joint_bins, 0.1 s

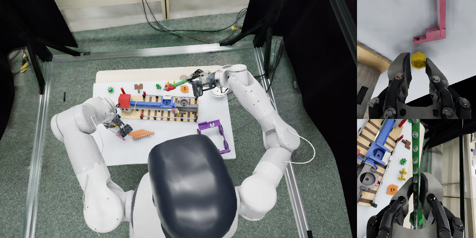R joints 158 48 -155 -77 -86 -52 -18, 555 -62 258, 26 86 -45, 72 14 68, 9. L joints -18 -70 83 -83 73 -19 20, 425 343 18, 0 2 -100, -67 74 2, 23. Camera 9 16 1235, 33 -2 -94, -5 -100 0

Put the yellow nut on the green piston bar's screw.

128 128 128 128 128 128 128 0 116 132 128 117 131 133 127 0
